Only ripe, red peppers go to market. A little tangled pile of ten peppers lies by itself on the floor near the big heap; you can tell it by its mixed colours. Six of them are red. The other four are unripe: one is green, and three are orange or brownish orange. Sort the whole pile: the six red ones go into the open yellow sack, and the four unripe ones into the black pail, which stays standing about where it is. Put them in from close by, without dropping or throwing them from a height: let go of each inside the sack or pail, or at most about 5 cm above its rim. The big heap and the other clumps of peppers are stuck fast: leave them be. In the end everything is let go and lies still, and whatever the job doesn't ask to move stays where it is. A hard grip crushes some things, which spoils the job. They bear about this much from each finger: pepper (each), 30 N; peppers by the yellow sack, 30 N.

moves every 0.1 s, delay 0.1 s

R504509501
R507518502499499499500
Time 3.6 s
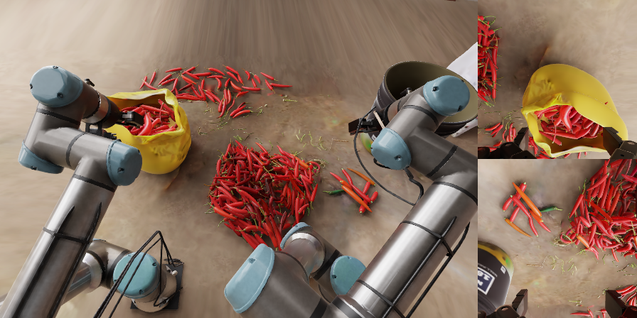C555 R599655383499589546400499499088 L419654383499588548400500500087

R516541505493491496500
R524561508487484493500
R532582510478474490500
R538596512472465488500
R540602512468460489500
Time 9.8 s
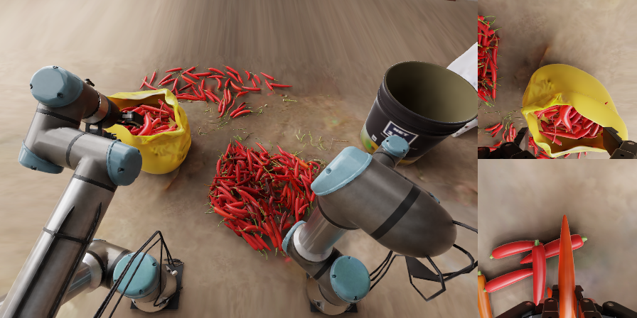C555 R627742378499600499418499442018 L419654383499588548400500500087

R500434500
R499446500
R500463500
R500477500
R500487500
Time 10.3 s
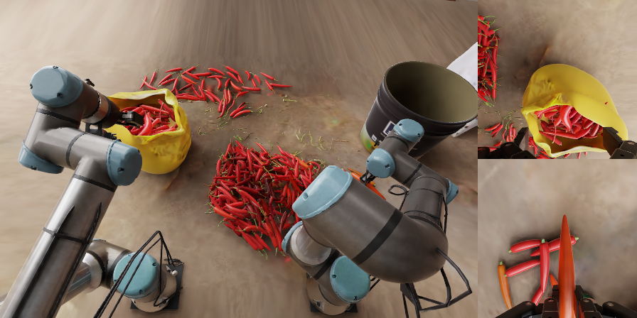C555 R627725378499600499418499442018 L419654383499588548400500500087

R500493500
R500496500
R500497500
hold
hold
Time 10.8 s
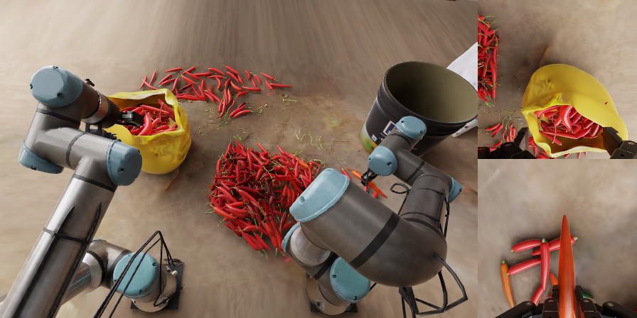C555 R627722378499600500418499442018 L419654383499588548400500500087

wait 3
R501491502
R503481504
R506456507
R508434511
R511413514
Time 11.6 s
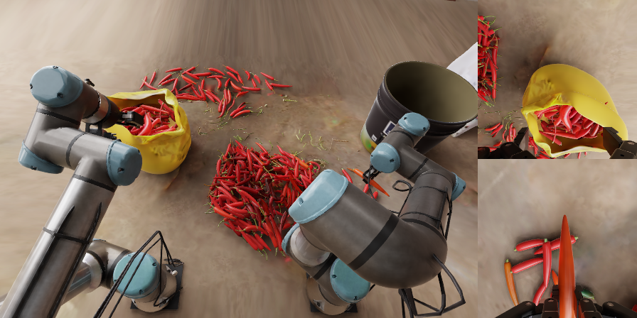C555 R628717379499600500418499443018 L419654383499588548400500500087

R512398516
R515391520
R518387524
R526391533
R532396541
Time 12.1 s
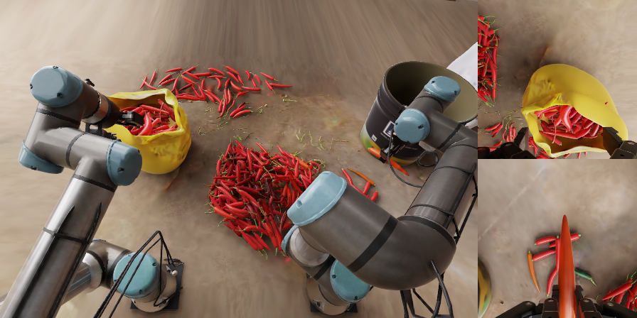C555 R632688384499600500418499443018 L419654383499588548400500500087

R542409554
R550420564
R559437574
R564452582
R569468587
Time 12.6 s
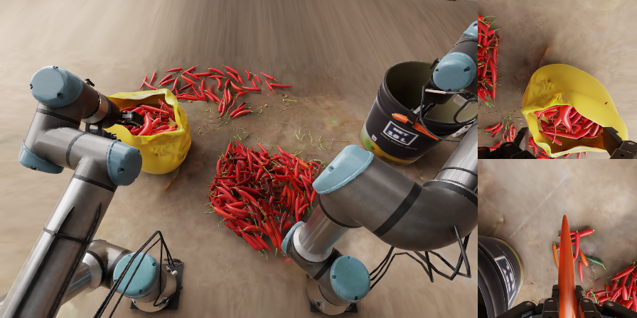C555 R646661401499600500418500443018 L419654383499588548400500500087

R571479591
R572495592
R573507592
R566529584
R560547577
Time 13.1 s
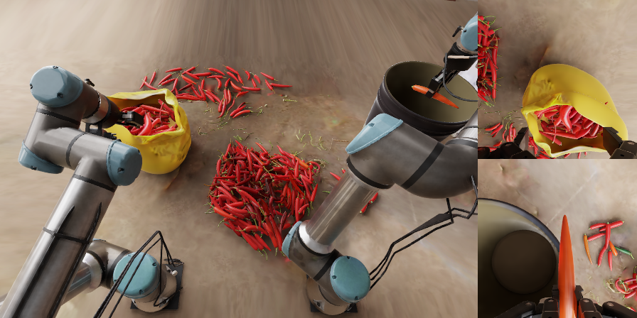C555 R668654427499600500418500443018 L419654383499588548400500500087

R545559558
R532566542
R520559526
R511550515
R505536507
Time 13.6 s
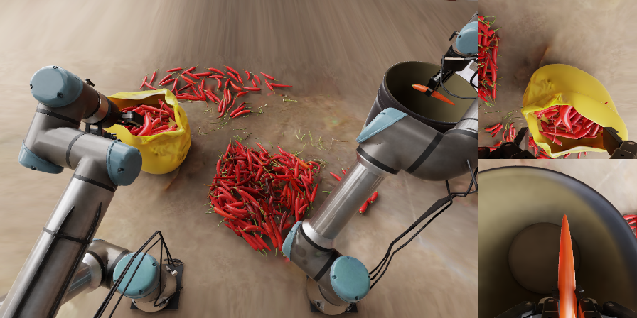C555 R681670444500600500418500443018 L419654383499588548400500500087

R502523504
R500513502
R500507501
R499504500
R499502500
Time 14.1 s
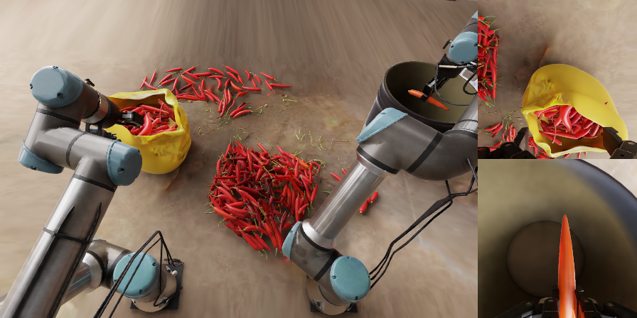C555 R682677445499600500418499443018 L419654383499588548400500500087

hold
hold
hold
hold
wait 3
R500499500500500500519
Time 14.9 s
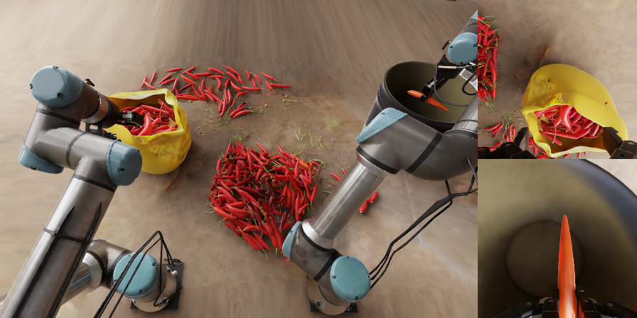C555 R682677445499600500418499442018 L419654383499588548400500500087

R501499500500500500519
R500489498500500500519
R498480497500500500519
R487467480500500500512
R476456464
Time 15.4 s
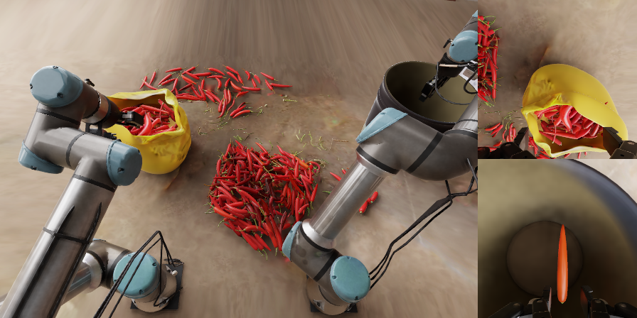C555 R682675445499600500418499442038 L419654383499588548400500500087

R461456442
R450460425
R442475413
R437489407
R437513407
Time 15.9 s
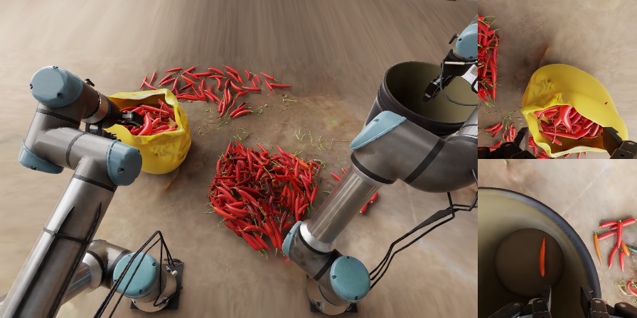C555 R670662428499600500418499442038 L419654383499588548400500500087

R438534409500501500500
R444558418
R450576426
R458592438
R464602447500501500500
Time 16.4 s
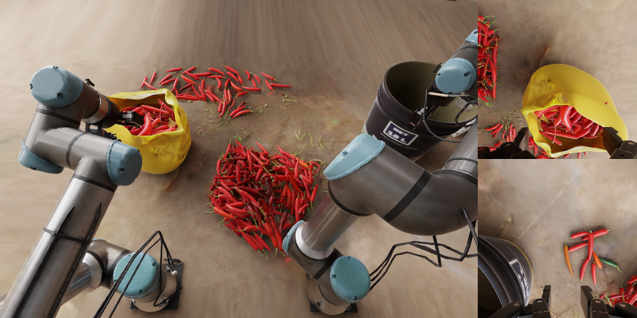C555 R652673402499600500418499443038 L419654383499588548400500500087

R469609454
R472612459
R474612462
R475610464500501500500
R478599468
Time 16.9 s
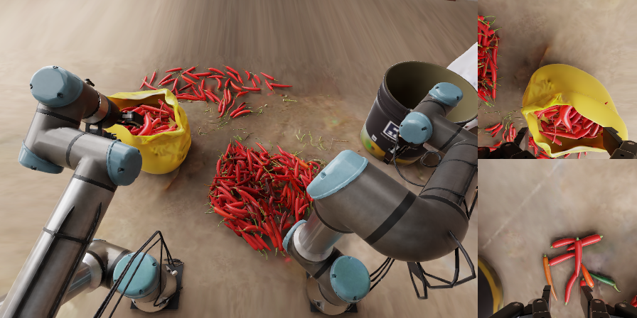C555 R643704389500600500417500444038 L419654383499588548400500500087

R480588471
R484569477
R488554482
R492536488
R495523492
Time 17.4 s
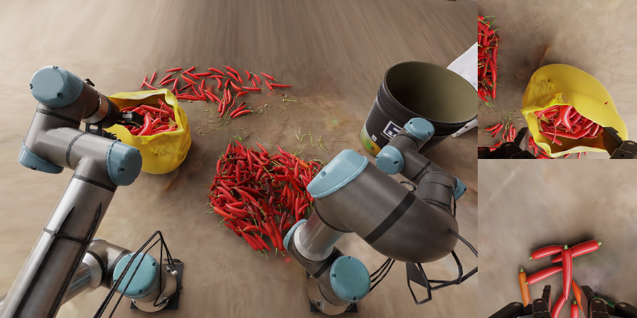C555 R637728381500600500417500444038 L419654383499588548400500500087

R497513495
R498507497
R499505498
R499503499
R499503499
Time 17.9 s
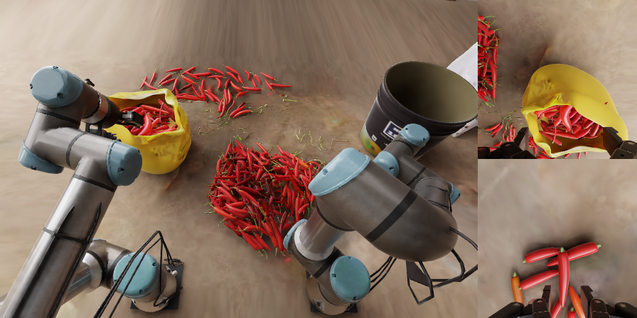C555 R636732380500600500417500444038 L419654383499588548400500500087

hold
hold
hold
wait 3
R501507500500500500493
R501514500500500500493
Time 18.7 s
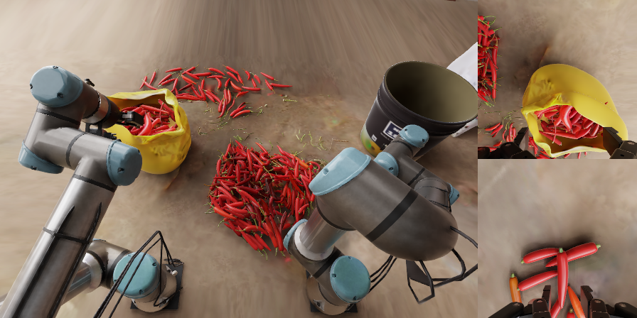C555 R636733380499600500417500444038 L419654383499588548400500500087

R501531500500500500493
R500545500
R500549500
R500549500
R500540500
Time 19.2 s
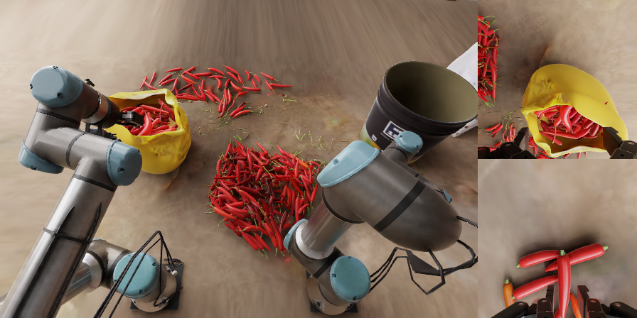C555 R636742380499600500417500444030 L419654383499588548400500500087

R500532500
R499522500
R499514499
R499509499
R500505500
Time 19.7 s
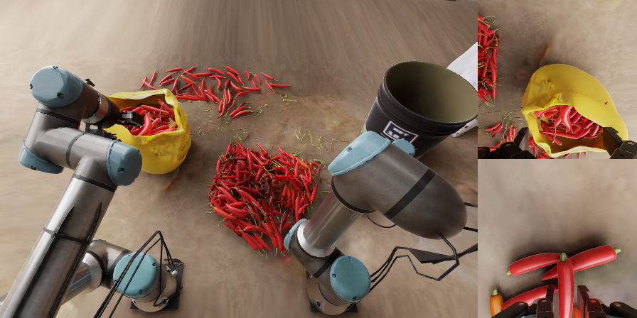C555 R636752380499600500417500444030 L419654383499588548400500500087

R500503500500500500487
R500502500500500500487
R500502500500500500487
hold
R500496500500500500494
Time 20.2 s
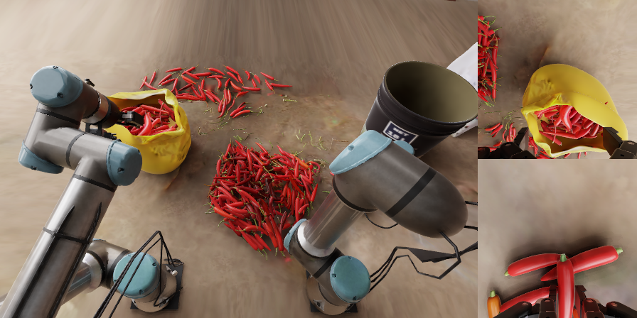C555 R636753380499600500417500444021 L419654383499588548400500500087

R500491500
R500478500
R500466500
R501449501
R501435501
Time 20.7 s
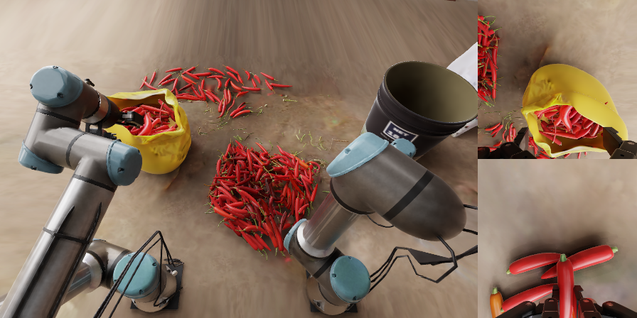C555 R636749380499600500417499444018 L419654383499588548400500500087

R501428501
R500424500
R500435500
R500447500
R500464500
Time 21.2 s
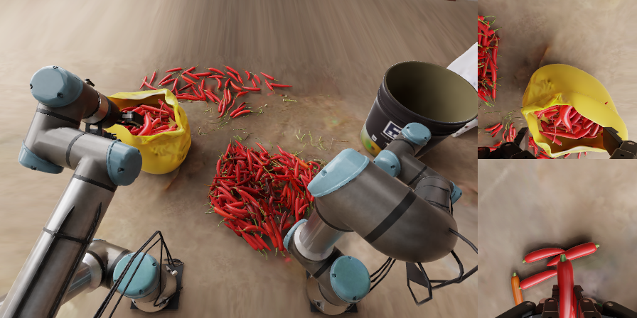C555 R636729380499600500417499444018 L419654383499588548400500500087

R500477500
R500487500
R500492500
R500495500
R501497501
